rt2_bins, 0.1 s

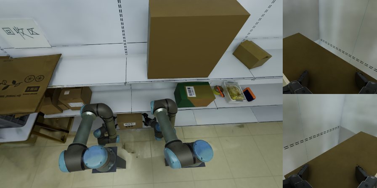R 462 18 354, 60 54 -59, -68 -4 -73, 88. L 443 313 354, 65 -53 -55, 67 5 74, 88. Camera -87 43 1757, 53 -2 -85, -5 -100 -1

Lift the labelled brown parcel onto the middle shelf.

0 129 124 130 129 128 129 0 128 124 130 129 127 130 0
